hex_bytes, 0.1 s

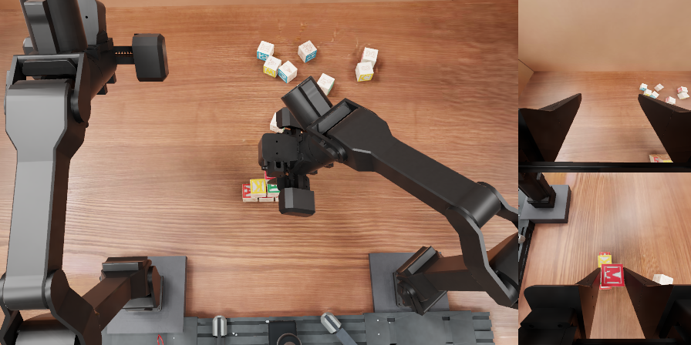R 20 776 255, -53 85 -1, -1 0 100, 30. L -226 579 395, 0 65 76, 100 0 0, 86. Camera 894, -1 95 31, 100 1 0

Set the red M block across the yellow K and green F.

8097F87FE800800800B29800800800800800800000
